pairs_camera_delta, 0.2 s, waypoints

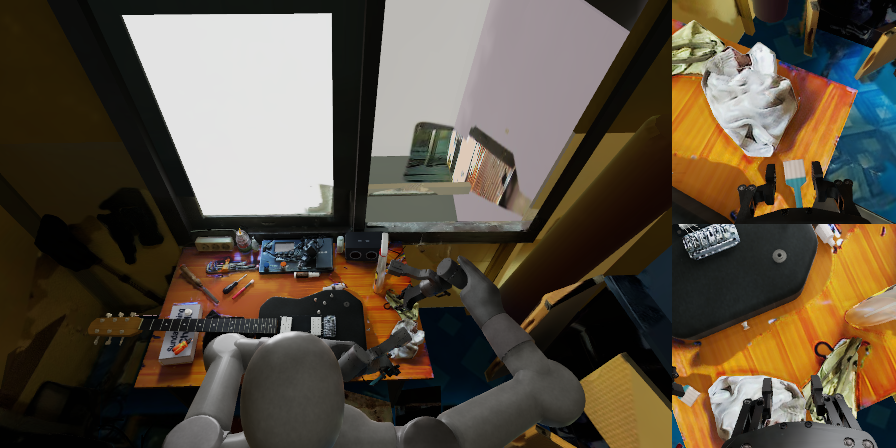R 218 266 1141, -48 48 74, 31 -69 65, 36. L 182 449 1089, 56 29 78, 51 62 -59, 35. Camera 1165, 0 -69 -73

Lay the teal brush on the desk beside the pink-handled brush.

R: position x=+0 y=+0 z=+0 rotation rx=+0.0 ry=-0.1 rz=-0.1 grip=+1 | L: position x=+0 y=+4 z=+4 rotation rx=+0.0 ry=+0.3 rz=+0.3 grip=+1
